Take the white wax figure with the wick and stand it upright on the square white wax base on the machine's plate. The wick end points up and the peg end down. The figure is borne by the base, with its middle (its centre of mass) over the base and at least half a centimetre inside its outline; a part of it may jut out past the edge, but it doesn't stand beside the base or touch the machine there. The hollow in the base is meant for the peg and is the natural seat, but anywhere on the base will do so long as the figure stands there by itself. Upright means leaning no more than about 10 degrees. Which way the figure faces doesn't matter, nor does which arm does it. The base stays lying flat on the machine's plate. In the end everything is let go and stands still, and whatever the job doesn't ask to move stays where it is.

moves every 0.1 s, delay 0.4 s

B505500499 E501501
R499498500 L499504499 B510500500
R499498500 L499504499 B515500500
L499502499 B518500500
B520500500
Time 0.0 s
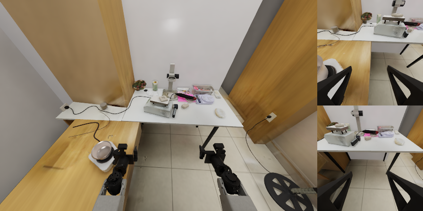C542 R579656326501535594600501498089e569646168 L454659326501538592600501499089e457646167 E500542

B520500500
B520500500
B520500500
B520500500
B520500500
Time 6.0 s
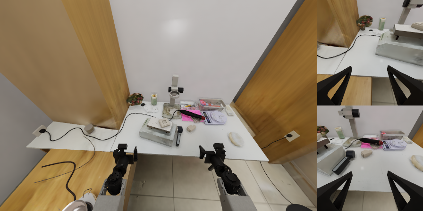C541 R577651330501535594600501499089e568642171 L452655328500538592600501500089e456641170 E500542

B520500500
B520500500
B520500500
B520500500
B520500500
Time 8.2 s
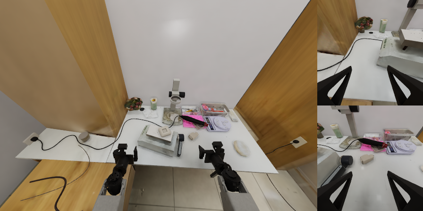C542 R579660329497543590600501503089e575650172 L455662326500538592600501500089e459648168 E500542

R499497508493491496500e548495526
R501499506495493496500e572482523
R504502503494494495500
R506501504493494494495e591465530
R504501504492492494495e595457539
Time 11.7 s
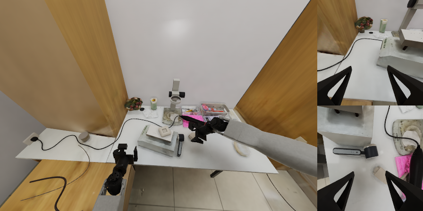C542 R563664349455587519520489597080e656592260 L455662326500538592600501500089e459648168 E500542

R503502516493476512500e473510529
R495505512493483512500
R493506508492486511500
R493508505493490508500
R493508507496494506500
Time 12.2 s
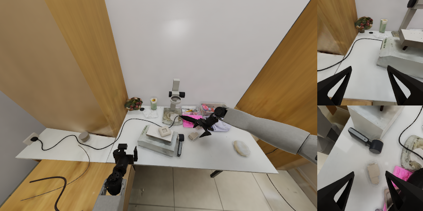C542 R573664356444581484466495594080e650588272 L455662326500538592600501500089e459648168 E500542

R495506505496495505500
R496506504495495505500
R496506504497496504500
R494504502499498502500
R497502499e497497504
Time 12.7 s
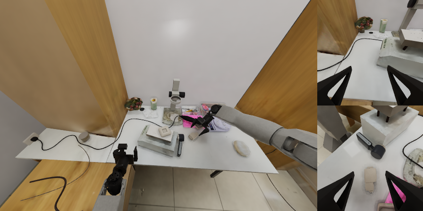C542 R571667359437569463448499586080e638593282 L455662326500538592600501500089e459648168 E500542

Re500496503
R501499502
R500497503
hold
hold
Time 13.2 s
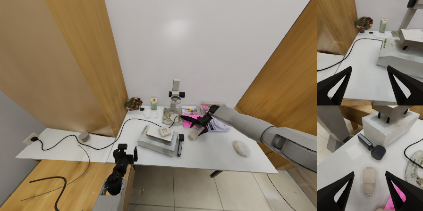C542 R571669360436565458445501584080e633596285 L455662326500538592600501500089e459648168 E500542

hold
R499508496
R498516493500499500500
R499524494499498499500
R498528495
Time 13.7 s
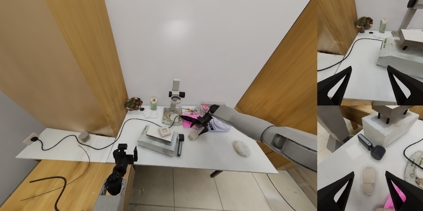C542 R571668361436565458445500584080e633595286 L455662326500538592600501500089e459648168 E500542

R496525497
R497514498
R499511498e495500504
R501511499e495500503
R500509502
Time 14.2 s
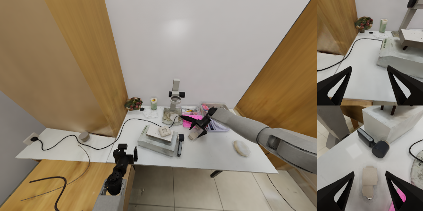C542 R571676359437565457444500583080e631598286 L455662326500538592600501500089e459648168 E500542

R497507502
R496505500
R498506499
R499508499
R499509499
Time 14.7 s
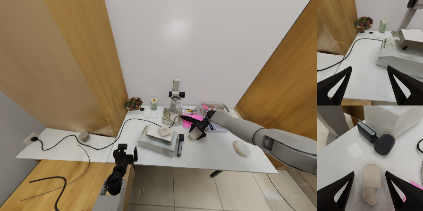C542 R571682358438565457443501582080e628599287 L455662326500538592600501500089e459648168 E500542

R498508498
R498505498500499501494
R498503499500500501494
R499502499500500500488
R499502499499500500488
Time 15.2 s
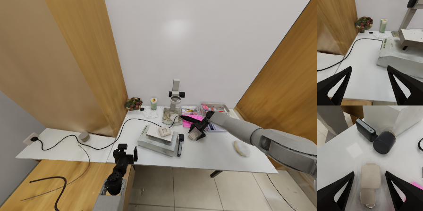C542 R571684359438565457443501582080e626601288 L455662326500538592600501500089e459648168 E500542

R499501499499500500488
R499501499500500500488
R499501499500500500488
R501501499500500500488
R501501499500500500488
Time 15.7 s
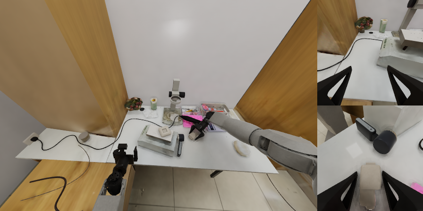C542 R571685359437565457443500582061e626601288 L455662326500538592600501500089e459648168 E500542

R500501499500500500488
R500501500500500500494
R501500500500500500494
R500500499500500500494
R500500500500500500504
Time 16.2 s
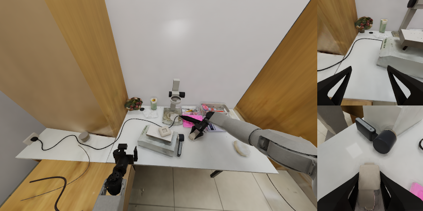C542 R571685359437565457443500582045e626601288 L455662326500538592600501500089e459648168 E500542

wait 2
R500486499
R499472499
R500461501508496498500
R501455506515492496500
R500456505518490496500
R498463504518491497500
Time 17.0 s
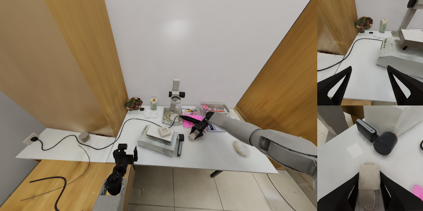C542 R569684357438564455442501582045e627600287 L455662326500538592600501500089e459648168 E500542

R495468499516490496500
R495470498516490496500
R492471498517490496500e515488490
R491470498517490496500e514490491
R488472497516491496500
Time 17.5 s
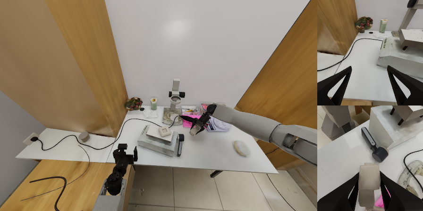C542 R568667358448578465431486571045e639589284 L455662326500538592600501500089e459648168 E500542

R488474495516490496500
R485474496517490496500
R484474496517490496500
R483475496517491496500
R481475496517491496500
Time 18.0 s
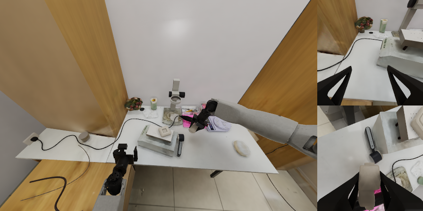C542 R563655356461590481417475550045e646583280 L455662326500538592600501500089e459648168 E500542

R480477495516490496500
R478479496516490496500
R476480496517491496500
R475481495517490495500
R473483494517490496500e494505505
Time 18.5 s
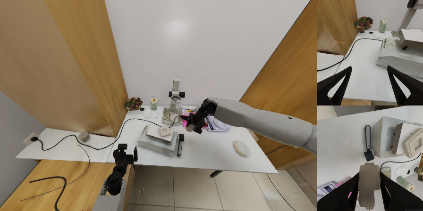C542 R554645353472596502408472526045e648579278 L455662326500538592600501500089e459648168 E500542

R470483495517490496500e492507506
R470488493516490496500
R469490493516490496500
R469490495516490496500
R469490496516490496500
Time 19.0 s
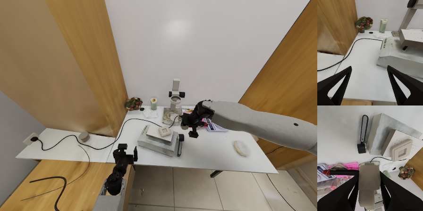C542 R543636351478594527403477502045e647579280 L455662326500538592600501500089e459648168 E500542

R468491497517490496500
R469492498516491497500
R478494498510494498500
R483496501506496499500e489510506
R484496505505497499500e489511505
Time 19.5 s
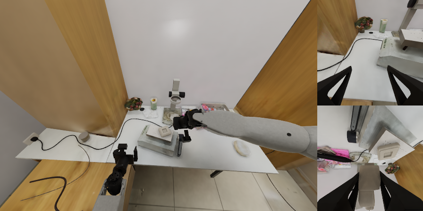C542 R530632350480584550403489479045e642582284 L455662326500538592600501500089e459648168 E500542

R485499503504498499500
R485501501503498499500
R489499503504498499500
R492498504503499500500
R492497504503499500500
